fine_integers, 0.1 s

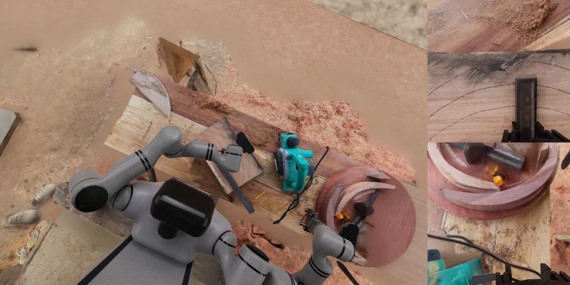R 148 -508 162, 3 -24 -97, -99 -14 0, 49. L 248 -86 57, 0 0 -100, -53 -85 0, 30. Camera 213 -33 1004, 8 4 -100, 42 -91 0
14827,-50844,16215,22391,-19509,2743,4912,24796,-8642,5710,-30182,8624,29,2985

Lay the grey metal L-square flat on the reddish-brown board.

14834,-50826,16224,22398,-19504,2723,5005,24688,-8719,5504,-30179,8645,28,0
